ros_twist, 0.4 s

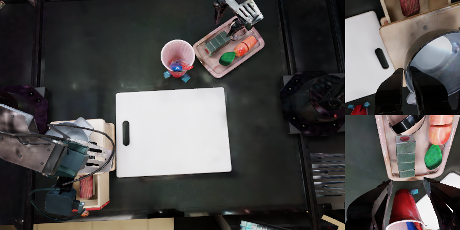R 224 -187 108, -11 13 -99, -84 -55 3, 46. L -119 185 160, 3 11 -99, 20 97 12, 3. Camera -134 -23 712, 17 0 -99, -5 -100 -1

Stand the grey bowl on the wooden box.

right_twist: {linear: {x: 0.000, y: 0.000, z: 0.000}, angular: {x: 0.00, y: 0.00, z: 0.00}}
right_gripper: {position: 0.046}
left_twist: {linear: {x: 0.000, y: 0.000, z: 0.000}, angular: {x: 0.00, y: 0.00, z: 0.00}}
left_gripper: {position: 0.026}
